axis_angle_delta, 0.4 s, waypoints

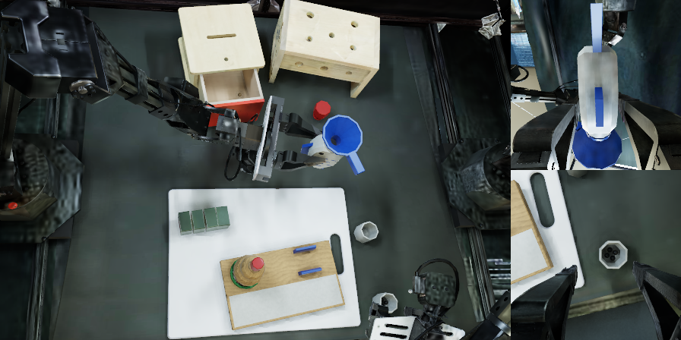R -247 -183 73, 49 -9 -87, -20 -98 0, 56. L 23 -53 166, -22 -97 0, 97 -22 0, 33. Camera -252 200 863, 32 -18 -93, -6 -98 17

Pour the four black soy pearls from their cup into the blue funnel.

right position: -1.4 -0.7 -0.5; rotation: 0.00 0.22 -0.98 2.5; gripper: 5.7
left position: 0.0 0.0 0.0; gripper: 2.1
